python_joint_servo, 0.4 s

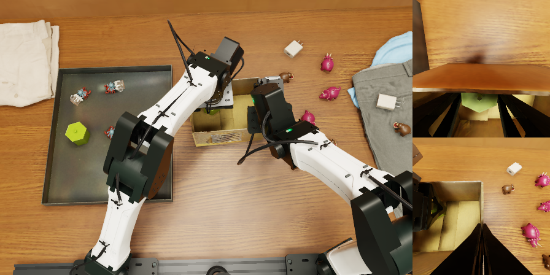R joints 25 95 51 -8 15 17, 386 -118 90, 66 2 -75, 4 -100 1, 4. L joints -31 133 110 -57 -6 -34, 427 13 44, 19 0 -98, 6 -100 2, 57. Camera 17 29 898, 34 0 -94, -2 -100 -1
right.servo_j([0.433, 1.651, 0.886, -0.137, 0.264, 0.301])
right.gripper.move(0.004)
left.servo_j([-0.545, 2.319, 1.918, -1.002, -0.103, -0.602])
left.gripper.move(0.057)

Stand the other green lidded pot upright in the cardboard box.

right.servo_j([0.433, 1.651, 0.886, -0.137, 0.264, 0.300])
right.gripper.move(0.000)
left.servo_j([-0.552, 2.310, 2.010, -1.120, -0.125, -0.613])
left.gripper.move(0.055)
